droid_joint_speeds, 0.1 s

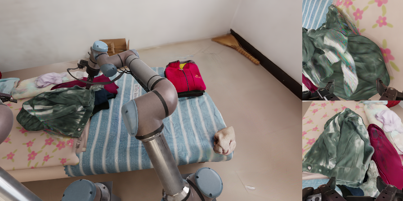R joints 117 -46 52 -112 -63 122, 633 338 210, 0 50 -87, 100 -1 0, 87. L joints 136 -46 52 -88 -119 17, 522 808 165, 27 -44 -86, -45 73 -51, 87. Camera -107 -31 901, 63 -4 -78, -8 -100 -2

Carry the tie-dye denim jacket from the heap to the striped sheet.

[0.00, 0.00, 0.00, 0.00, 0.00, -0.01, 0.00, 0.00, -0.01, 0.02, 0.00, 0.00, 0.00, 0.00]
